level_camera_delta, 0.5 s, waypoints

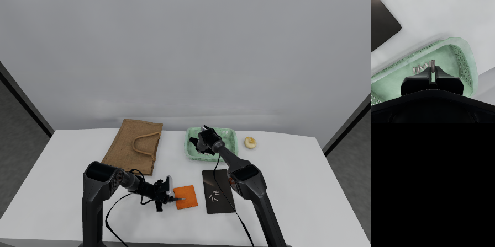R 61 874 603, -11 95 31, -85 -25 47, 4. L -91 951 374, 60 79 6, -7 -2 100, 13. Camera 989, -1 74 67, 100 2 0

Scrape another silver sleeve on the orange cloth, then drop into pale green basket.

R528559554506491498496 L501500500501500499487
